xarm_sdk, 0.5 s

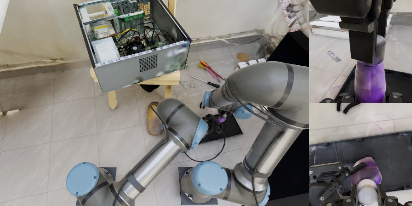R 400 -463 173, -1 0 -100, 10 -100 0, 30. L 399 -462 97, 48 -79 -37, -85 -52 0, 37. Camera -113 -17 1182, 51 -2 -86, -1 -100 2
right.set_servo_cartesian([400.5, -463.0, 173.2, 179.8, 0.4, 5.7])
right.set_gripper_position(292)
left.set_servo_cartesian([399.1, -462.4, 96.8, 179.9, -68.0, -58.5])
left.set_gripper_position(359)

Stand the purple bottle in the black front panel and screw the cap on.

right.set_servo_cartesian([400.9, -463.7, 174.3, 179.6, -0.1, -18.9])
right.set_gripper_position(470)
left.set_servo_cartesian([399.1, -462.4, 97.0, 179.7, -68.0, -58.3])
left.set_gripper_position(0)
